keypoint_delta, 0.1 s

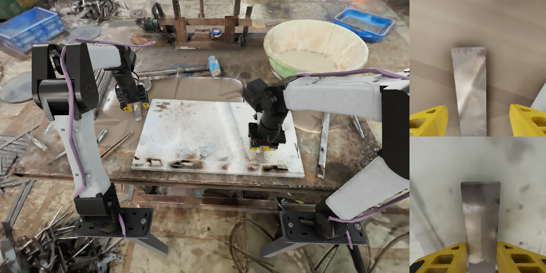R 161 562 346, -2 100 2, 100 2 -8, 24. L -286 586 560, -3 100 9, 96 0 27, 51. Camera 607, -3 82 57, 100 3 0

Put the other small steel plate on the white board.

R502509498527501491479499495 L498507497496500498504500500
